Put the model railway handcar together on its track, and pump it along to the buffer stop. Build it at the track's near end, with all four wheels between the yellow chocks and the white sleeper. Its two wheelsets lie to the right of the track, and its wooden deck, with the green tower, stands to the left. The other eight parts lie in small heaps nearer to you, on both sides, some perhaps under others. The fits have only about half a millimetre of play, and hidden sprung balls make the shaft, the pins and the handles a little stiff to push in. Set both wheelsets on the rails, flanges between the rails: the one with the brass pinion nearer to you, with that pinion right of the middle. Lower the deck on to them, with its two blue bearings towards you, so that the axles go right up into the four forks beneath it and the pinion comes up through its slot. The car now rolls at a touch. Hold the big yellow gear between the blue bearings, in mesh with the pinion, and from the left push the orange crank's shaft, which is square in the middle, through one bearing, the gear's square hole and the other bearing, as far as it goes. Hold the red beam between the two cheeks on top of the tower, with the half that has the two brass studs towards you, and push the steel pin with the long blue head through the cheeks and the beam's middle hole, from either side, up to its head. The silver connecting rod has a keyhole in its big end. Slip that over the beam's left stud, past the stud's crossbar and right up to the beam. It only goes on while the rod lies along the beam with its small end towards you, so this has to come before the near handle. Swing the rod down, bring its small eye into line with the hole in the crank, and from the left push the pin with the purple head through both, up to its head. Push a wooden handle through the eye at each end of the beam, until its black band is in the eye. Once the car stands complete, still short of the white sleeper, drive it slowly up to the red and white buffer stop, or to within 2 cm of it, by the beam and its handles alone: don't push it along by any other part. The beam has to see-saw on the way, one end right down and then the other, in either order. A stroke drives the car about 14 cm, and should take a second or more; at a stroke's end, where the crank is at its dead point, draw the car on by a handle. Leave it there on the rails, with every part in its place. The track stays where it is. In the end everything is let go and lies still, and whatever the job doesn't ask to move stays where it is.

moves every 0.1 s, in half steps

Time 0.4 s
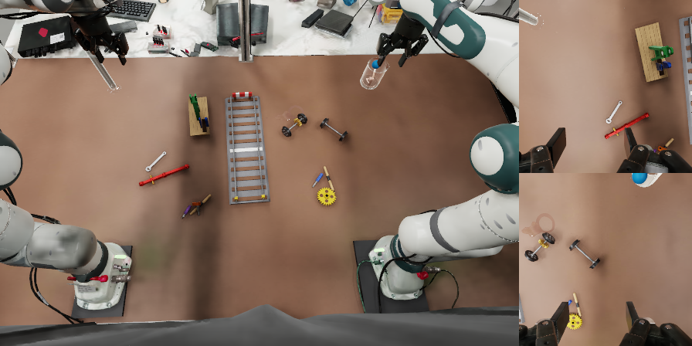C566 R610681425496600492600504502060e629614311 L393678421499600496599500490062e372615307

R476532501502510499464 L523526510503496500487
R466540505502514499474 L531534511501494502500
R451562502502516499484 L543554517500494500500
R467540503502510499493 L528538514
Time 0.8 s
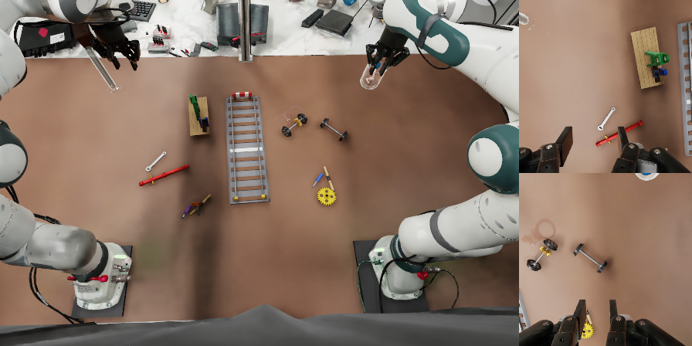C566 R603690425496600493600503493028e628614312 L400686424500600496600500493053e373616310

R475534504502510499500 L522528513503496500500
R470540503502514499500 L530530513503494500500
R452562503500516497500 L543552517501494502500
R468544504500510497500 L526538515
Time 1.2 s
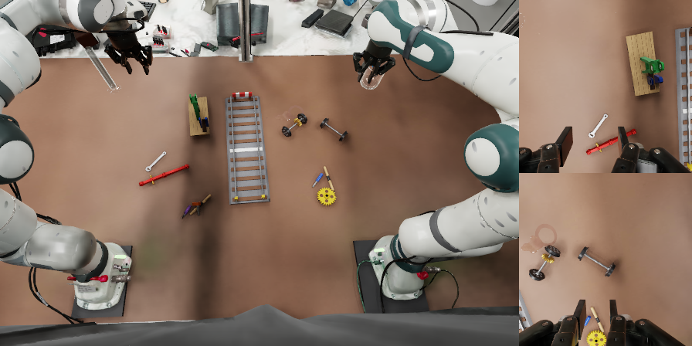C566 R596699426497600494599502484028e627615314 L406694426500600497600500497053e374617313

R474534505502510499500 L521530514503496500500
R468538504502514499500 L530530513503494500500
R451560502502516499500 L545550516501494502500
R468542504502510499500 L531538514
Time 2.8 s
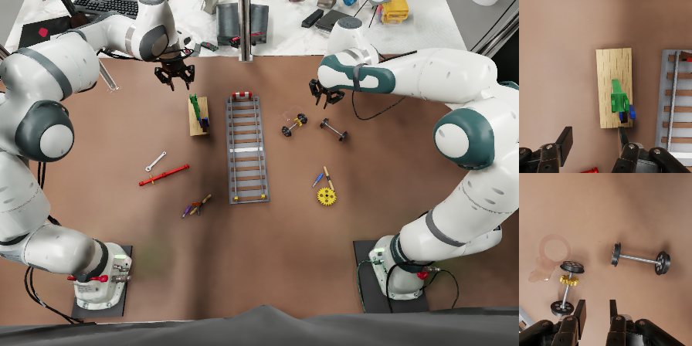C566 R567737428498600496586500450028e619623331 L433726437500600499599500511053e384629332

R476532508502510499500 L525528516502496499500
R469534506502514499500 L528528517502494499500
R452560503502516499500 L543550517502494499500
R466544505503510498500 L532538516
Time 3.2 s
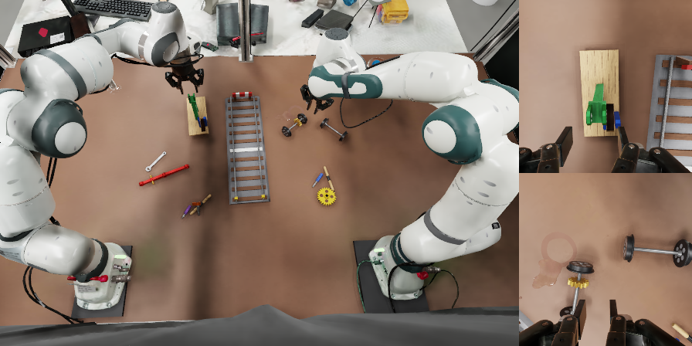C566 R560746428498600497581500442028e615627336 L439734440501600500599499514053e386634336

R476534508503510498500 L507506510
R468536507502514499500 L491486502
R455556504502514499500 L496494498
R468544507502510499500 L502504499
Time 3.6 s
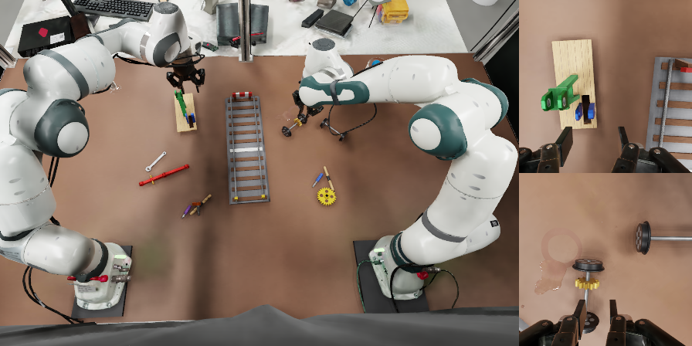C566 R554754428499600498576500435028e612631340 L439734441500600500599500515053e387635337

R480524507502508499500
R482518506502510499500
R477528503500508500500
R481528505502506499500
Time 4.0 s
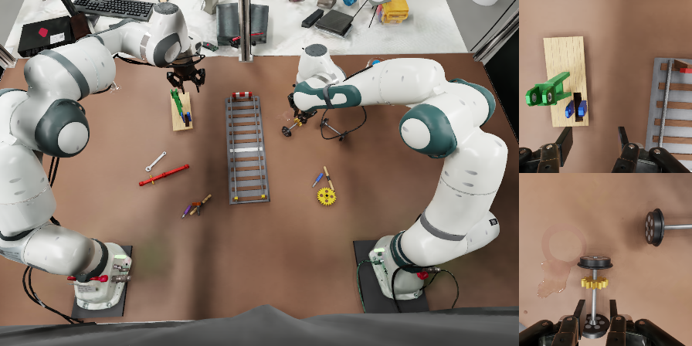C566 R549760429499600499572500431028e609635343 L439734441501600500599499515053e387635337

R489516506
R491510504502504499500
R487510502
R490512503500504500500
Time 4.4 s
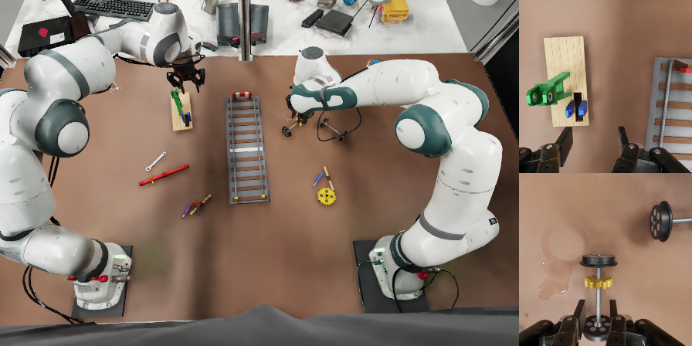C566 R547762429499600499570500429028e607637344 L439734441500600500599500515053e387635337

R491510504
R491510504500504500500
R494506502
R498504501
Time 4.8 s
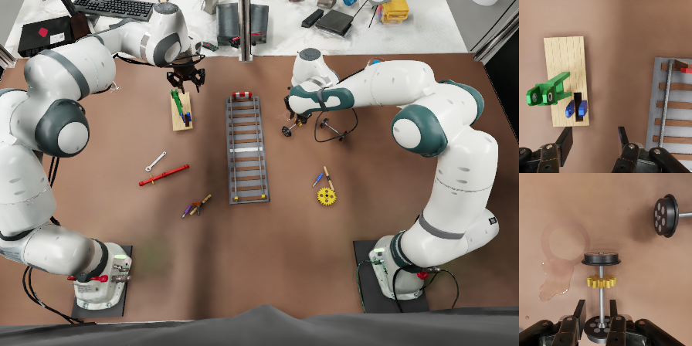C566 R546764430499600499569499427028e606638345 L439734441500600500599500515053e387635337

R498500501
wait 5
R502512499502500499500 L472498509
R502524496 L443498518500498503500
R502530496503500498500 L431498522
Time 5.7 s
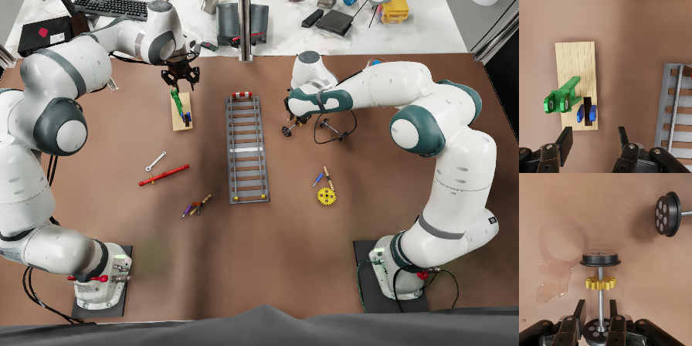C566 R546767429500600499569500427028e605639346 L432734444499600500599501516053e385635337

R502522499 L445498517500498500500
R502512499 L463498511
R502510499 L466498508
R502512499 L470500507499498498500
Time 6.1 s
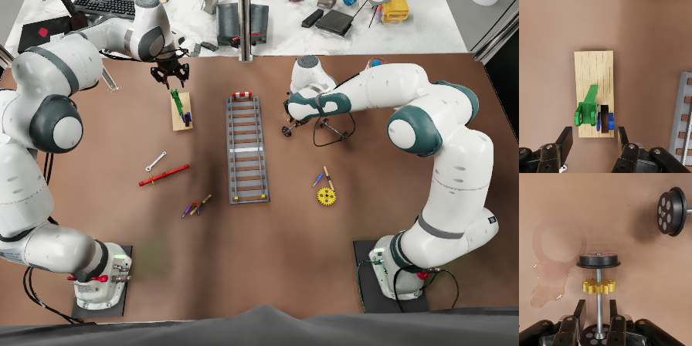C566 R546770429500600500568500427028e605640346 L424734446499600500599501517053e383634338

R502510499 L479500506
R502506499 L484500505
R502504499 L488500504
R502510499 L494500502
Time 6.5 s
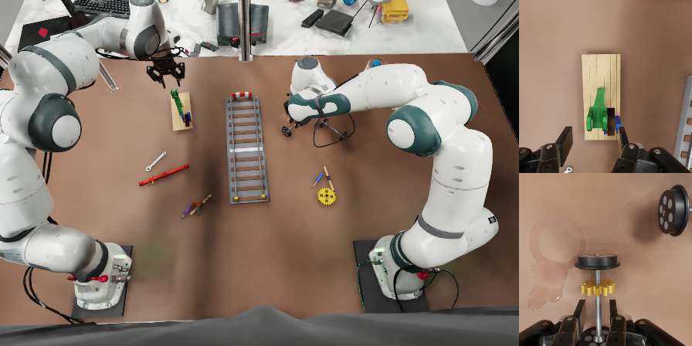C566 R546771429500600500568500427028e604641347 L420733447499600500598501518053e381634338

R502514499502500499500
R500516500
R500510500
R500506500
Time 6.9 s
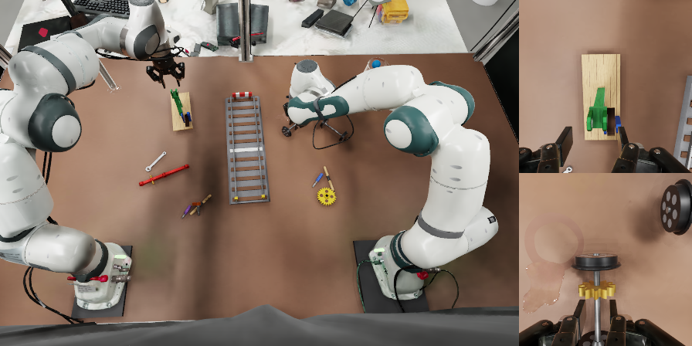C566 R546774429501600501568500427028e604642347 L420733447499600500598501517053e381634338

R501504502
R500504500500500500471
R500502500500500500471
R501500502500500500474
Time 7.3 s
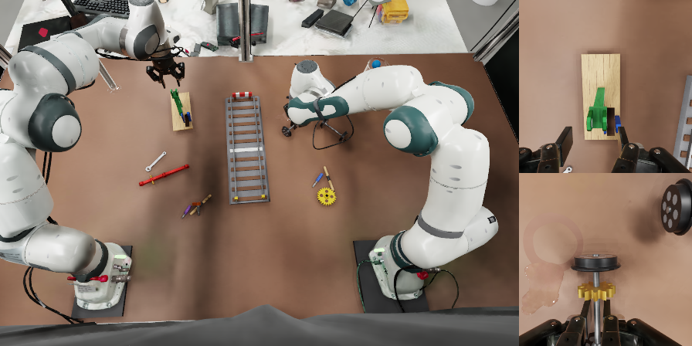C566 R546774428501600501568500427016e604642347 L420733447499600500598501517053e381634338

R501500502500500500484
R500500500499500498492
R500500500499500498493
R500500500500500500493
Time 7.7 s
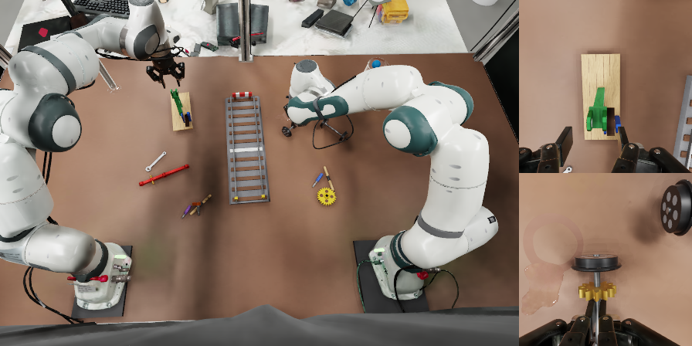C566 R546774429501600500568499427007e603642347 L420733447499600500598501517053e381634338

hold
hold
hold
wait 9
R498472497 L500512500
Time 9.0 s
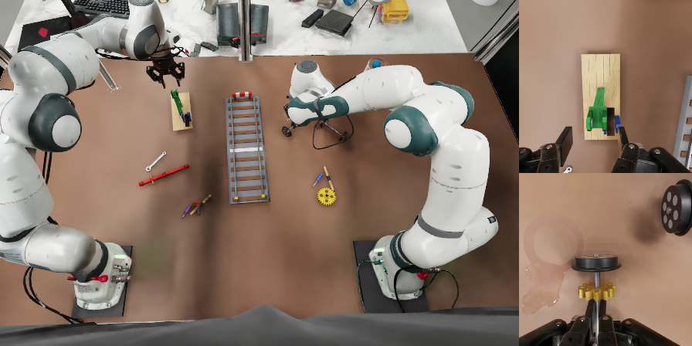C566 R546774428501600501568500427007e604641347 L420734447499600499598501517053e381634338

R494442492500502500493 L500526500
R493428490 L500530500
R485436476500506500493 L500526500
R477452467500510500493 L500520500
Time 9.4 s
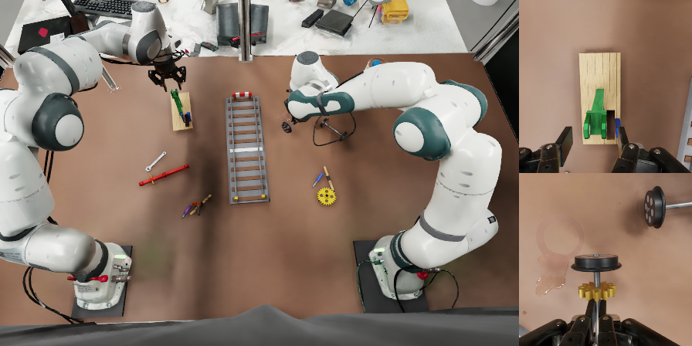C566 R544762425501600501566500425007e605635342 L420739447500600499598501517053e382636340

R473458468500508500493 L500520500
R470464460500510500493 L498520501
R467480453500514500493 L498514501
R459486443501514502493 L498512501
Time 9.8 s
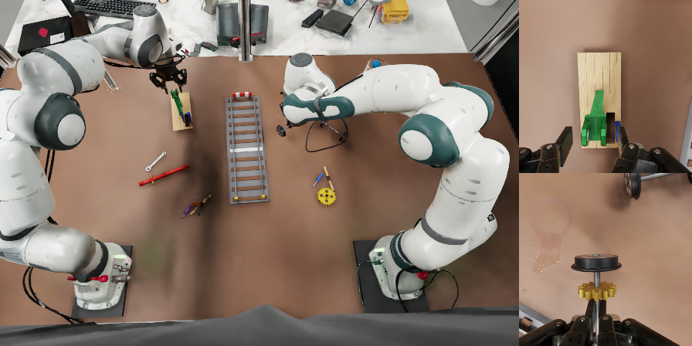C566 R538756415502600500559499420007e604631336 L420742447500600499598500517053e382637340

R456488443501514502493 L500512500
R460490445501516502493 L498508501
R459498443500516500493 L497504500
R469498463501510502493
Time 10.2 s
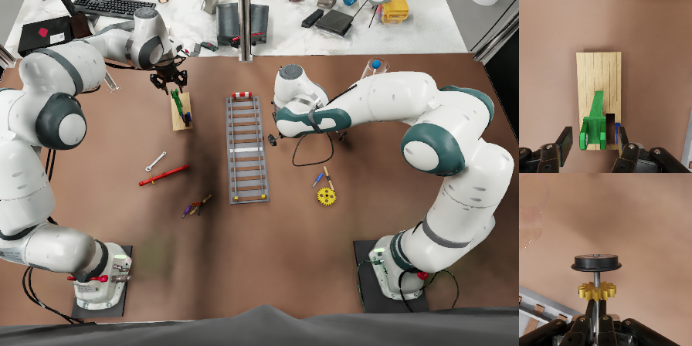C566 R530755405502600500551499414007e602629331 L420744447500600499598500517053e382637341

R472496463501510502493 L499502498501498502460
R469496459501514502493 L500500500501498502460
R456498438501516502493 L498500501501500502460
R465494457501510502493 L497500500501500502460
